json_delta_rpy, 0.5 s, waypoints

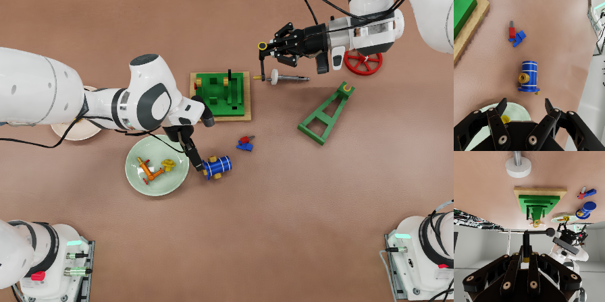R 527 -95 205, 0 95 -30, -100 -1 -4, 17. L 240 117 72, -43 -25 -87, -78 -38 50, 88. Camera -66 13 1039, 33 1 -94, -2 -100 -2

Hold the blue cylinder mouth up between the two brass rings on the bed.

{"right": {"position": {"x": 19.9, "y": 14.6, "z": -1.0}, "rotation": {"roll": 4.0, "pitch": -1.4, "yaw": -0.7}, "grip": 0.00}, "left": {"position": {"x": -1.2, "y": -13.0, "z": -1.5}, "rotation": {"roll": -3.0, "pitch": -0.7, "yaw": -0.4}}}
